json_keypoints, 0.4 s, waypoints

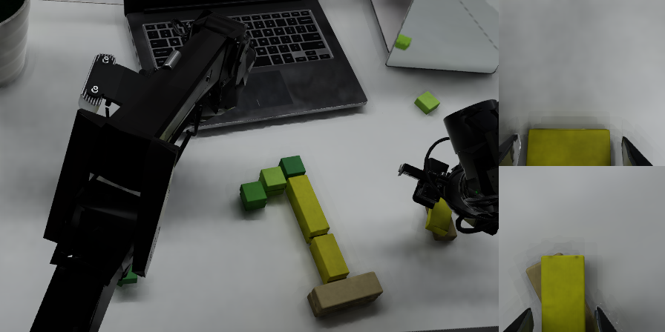R 390 -225 34, 39 -18 -90, -42 -91 0, 42. L 474 214 23, 14 61 -78, 98 -21 1, 69. Camera -8 200 708, 54 -19 -82, -7 -98 19
{"right": {"points": [343.3, -204.2, 142.2, 403.3, -197.6, 34.0, 377.4, -253.4, 33.7]}, "left": {"points": [457.1, 140.8, 115.9, 517.7, 205.0, 23.2, 430.5, 223.8, 22.1]}}

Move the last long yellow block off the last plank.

{"right": {"points": [342.6, -203.7, 142.6, 401.5, -196.7, 34.2, 377.2, -250.5, 33.6]}, "left": {"points": [451.3, 143.1, 146.0, 515.0, 202.3, 52.0, 428.8, 226.5, 51.4]}}
